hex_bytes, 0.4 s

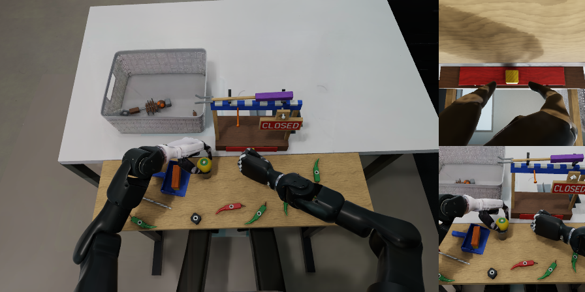R 69 827 379, 2 58 82, -100 0 3, 41, tips 2 85 168, 2 143 186, -10 96 122, -27 101 119, -48 106 117. L -77 777 332, 43 86 -26, 52 0 85, 45, tips -5 95 166, -3 156 173, 7 109 114, 24 112 115, 42 111 114. Camera 862, -4 89 45, 100 4 0

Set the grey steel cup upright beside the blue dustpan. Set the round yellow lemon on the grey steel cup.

800800800800800800962800800800800800800800800800800800800800800800847821851800800800FFF800800800800800800800800800800800800800800800
